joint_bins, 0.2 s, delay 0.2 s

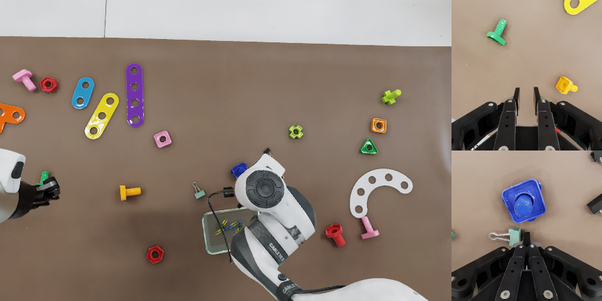R joints 21 17 15 -121 -6 139 34, 465 -62 18, 0 2 -100, 11 -99 -2, 0. L joints -27 -20 21 -136 8 117 -39, 442 405 187, 0 0 -100, 52 -85 0, 22. Camera 451 16 883, 15 -3 -99, 1 -100 3

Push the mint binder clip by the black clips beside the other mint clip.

137 134 125 137 128 124 164 0 128 128 128 128 128 128 128 65
